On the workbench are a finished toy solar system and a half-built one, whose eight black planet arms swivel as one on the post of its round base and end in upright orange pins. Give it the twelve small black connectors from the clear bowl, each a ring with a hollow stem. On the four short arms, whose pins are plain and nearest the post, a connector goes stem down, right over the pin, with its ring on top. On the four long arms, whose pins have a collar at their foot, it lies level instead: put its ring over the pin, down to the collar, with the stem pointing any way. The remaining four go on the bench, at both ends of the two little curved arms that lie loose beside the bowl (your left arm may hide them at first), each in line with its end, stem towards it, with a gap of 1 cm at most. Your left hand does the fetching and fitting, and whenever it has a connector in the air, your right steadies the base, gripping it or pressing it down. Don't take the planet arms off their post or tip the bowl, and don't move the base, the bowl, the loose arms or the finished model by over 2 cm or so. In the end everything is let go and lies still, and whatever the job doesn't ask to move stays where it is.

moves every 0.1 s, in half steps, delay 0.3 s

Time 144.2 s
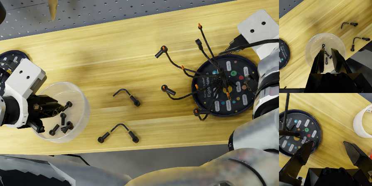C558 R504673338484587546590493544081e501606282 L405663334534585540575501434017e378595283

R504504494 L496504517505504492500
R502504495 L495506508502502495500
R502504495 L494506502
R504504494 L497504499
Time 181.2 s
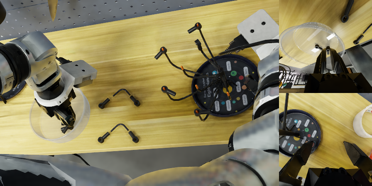C558 R504673338484587546589493544081e501606282 L406671325482596481573500431009e407595309

R504504494 L511460502
R504504494 L513466499
R502504495 L513474499
R502504495 L511486500
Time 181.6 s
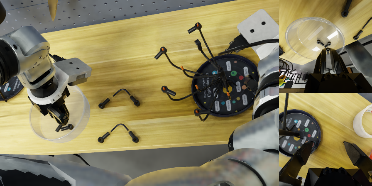C558 R504673338484587546590493544081e501606282 L405666325481596480573500432009e403593309

R504504494 L510490503
R504504494 L508494503
R502504495 L508494503
R502504495 L507496506
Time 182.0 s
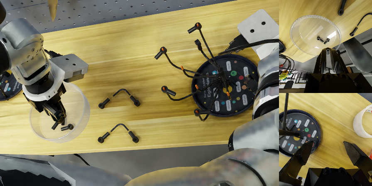C558 R504673338484587546590493544081e501606282 L405663325481596480573500431009e402591310

R504504494 L507496506
R502504495 L506496504
R502504495 L504498500
R504504494
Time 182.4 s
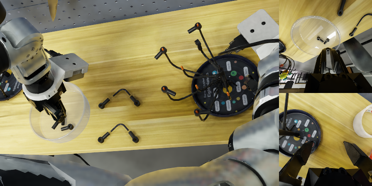C558 R504673338484587546590493544081e501606282 L406663325482596480573499431009e401591310

R504504494
R502504495
R502504495
R504504494 L504498499504502500500
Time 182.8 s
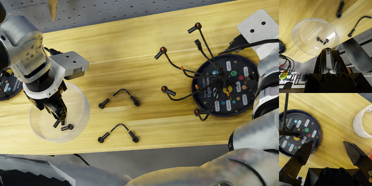C558 R504673338484587546590493544081e501606282 L406663325483596480573499432009e401591310

R502504495 L506498500508504499500
R502504495 L520494497515510494500
R502504495 L532490499520516490500
R502504495 L544486498528520485500
R502504495 L551482500534522483500
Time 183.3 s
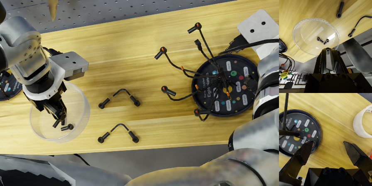C558 R504673338484587546590493544081e501606282 L406662325482597485572502430009e399591308

R502504495 L558480500537522479500
R504504494 L562476504537522479500
R504504494 L562476504538522477500e475498480
R502504495 L563476502538522477500e478498481
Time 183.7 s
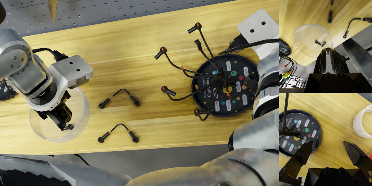C558 R504673338484587546590493544081e501606282 L412661324488599504563510423009e392592304

R502504495 L563478497536522476500
R502504495 L567480492533522475500
R502504495 L561478498536522476500
R504506494 L563476497538522475500
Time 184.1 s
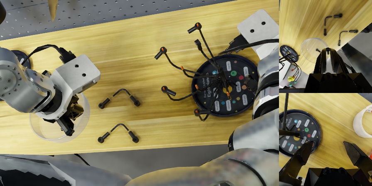C558 R504673338484587546590493544081e501606282 L422657324502597526555520419009e388593299

R502504495 L565474497537520473500
R502504495 L568474493536520471500
R504504494 L570474493534520470500
R502504495 L576472491533520468500
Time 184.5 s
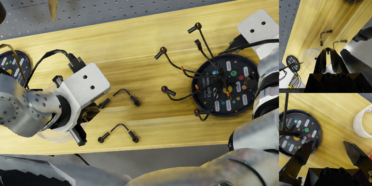C558 R504673338484587546589493544081e501606282 L431654323519588544549530418009e386595296

R502504495 L579472489530520467500
R502504495 L583472488530520467500
R502504495 L587472486530520465500
R502504495 L587474486528518466500
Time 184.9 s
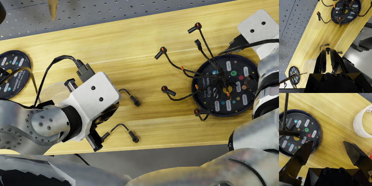C558 R504673338484587546590493544081e501606282 L443650323538573557546538420009e386598293

R502504495 L558482489517512477500
R502504495 L557482487516512479500
R502504495 L566482483515514477500
R502504495 L568482483514512475500
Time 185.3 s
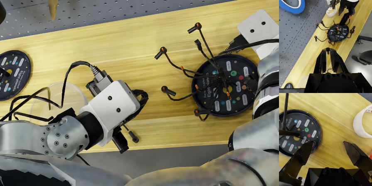C558 R504673338484587546590493544081e501606282 L456646322556555562545542422009e390602292

R502504495 L569482484513512478500e534530489
R502504495 L575480484513514478500
R502504495 L579480483513514478500
R502504495 L553484488509510484500
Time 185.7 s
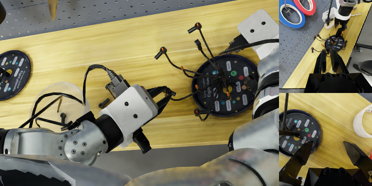C558 R504673338484587546590493544081e501606282 L466644321565543563546544423009e395607292

R504506494 L546490485506508487500
R502504495 L547488484506510487500
R502504495 L549488483506510487500
R502504495 L542490486505508490500
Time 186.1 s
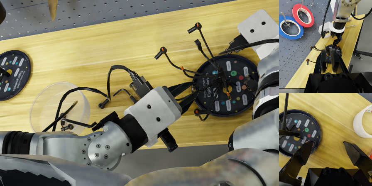C558 R504673338484587546590493544081e501606282 L476642320572534561545544423009e402610292

R504504494 L533492485503508490500
R504504494 L529494487502508493500
R502504495 L525496486502508493500
R502504495 L527496486500508494500
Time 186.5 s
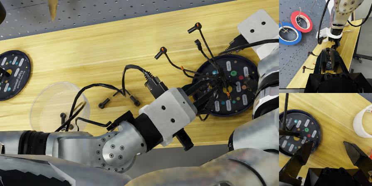C558 R504673338484587546590493544081e501606282 L483641319575528560545545423009e406611292

R502504495 L524496484500508494500
R502504495 L518498487498508494500
R504504494 L512502487499508496500
R502504495 L510500488499506496500
